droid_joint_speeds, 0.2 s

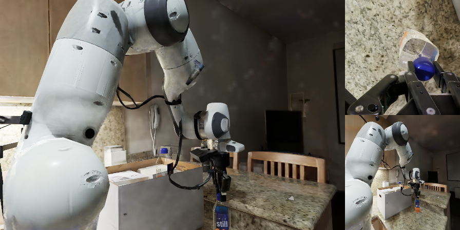R joints -9 17 17 -120 -6 137 50, 575 74 171, 0 0 -100, 60 80 0, 31. Camera -91 -343 460, 71 70 3, 70 -71 -4

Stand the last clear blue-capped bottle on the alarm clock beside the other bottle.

[0.01, 0.00, 0.00, 0.00, -0.01, 0.00, 0.01, 1.00]
